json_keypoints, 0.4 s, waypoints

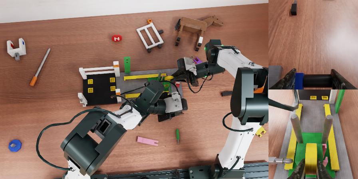R 377 -134 81, -1 87 -49, 100 1 0, 11. L 251 -144 72, 0 -86 -50, -100 0 0, 37. Camera 49 61 910, 33 -4 -94, -8 -100 1
{"right": {"points": [378.3, -238.9, 140.2, 361.3, -134.7, 81.2, 392.6, -134.3, 81.2]}, "left": {"points": [250.4, -40.5, 132.5, 222.3, -144.2, 72.0, 279.6, -144.1, 72.3]}}

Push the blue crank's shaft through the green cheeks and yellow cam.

{"right": {"points": [377.0, -241.7, 125.1, 367.2, -135.9, 68.4, 387.2, -136.0, 68.3]}, "left": {"points": [250.5, -40.5, 132.5, 229.0, -144.3, 72.1, 273.0, -144.2, 72.3]}}
